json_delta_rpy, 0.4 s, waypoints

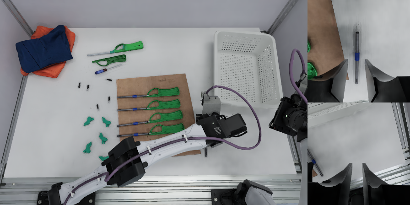R 226 -400 184, 45 -20 -87, -40 -92 1, 20. L 227 -204 45, 47 -13 -87, -5 -99 12, 26. Camera 10 10 870, 39 -2 -92, -1 -100 1

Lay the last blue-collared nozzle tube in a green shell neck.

{"right": {"grip": 0.21}, "left": {"position": {"x": -2.0, "y": -5.7, "z": -25.3}, "rotation": {"roll": 0.0, "pitch": 0.0, "yaw": -0.5}}}
